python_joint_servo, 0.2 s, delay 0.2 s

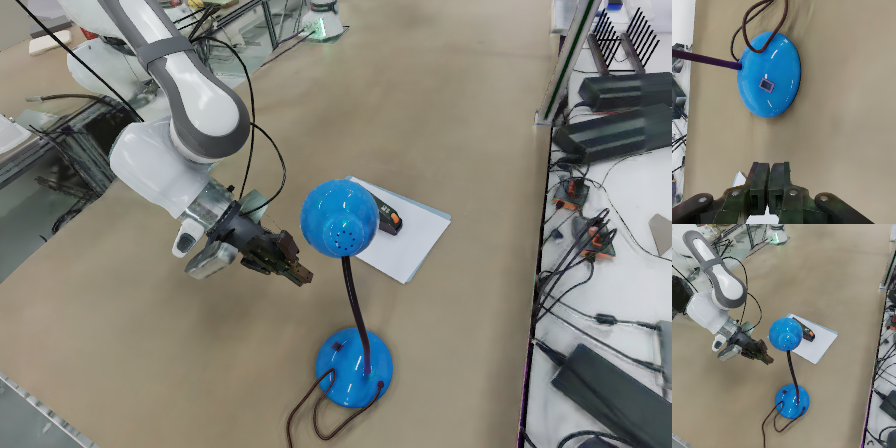R joints -39 20 12 -124 82 163 -27, 591 -287 109, 63 7 -77, -75 -19 -64, 0. Camera 851 -542 648, -35 55 -75, 90 42 -12
arm.servo_j([-0.678, 0.351, 0.208, -2.157, 1.430, 2.837, -0.464])
arm.gripper.move(0.000)

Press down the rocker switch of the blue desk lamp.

arm.servo_j([-0.670, 0.527, 0.204, -1.944, 1.520, 2.893, -0.428])
